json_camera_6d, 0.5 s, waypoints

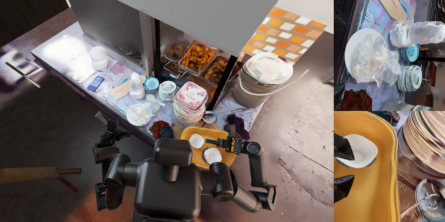R 289 214 1257, -52 3 85, 84 22 50, 29. L -280 91 1235, 31 -38 87, 93 33 -18, 95. Camera 1275, 2 -48 -88
{"right": {"position": [0.289, 0.214, 1.257], "rotation": [0.175, -0.975, 0.136, 0.836, 0.220, 0.503], "gripper": 0.029}, "left": {"position": [-0.280, 0.091, 1.235], "rotation": [0.216, -0.863, -0.457, 0.927, 0.329, -0.182], "gripper": 0.095}}

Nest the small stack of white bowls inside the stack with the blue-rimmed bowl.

{"right": {"position": [0.269, 0.216, 1.288], "rotation": [0.181, -0.974, 0.133, 0.842, 0.223, 0.492], "gripper": 0.027}, "left": {"position": [-0.280, 0.091, 1.235], "rotation": [0.216, -0.863, -0.457, 0.927, 0.329, -0.182], "gripper": 0.095}}
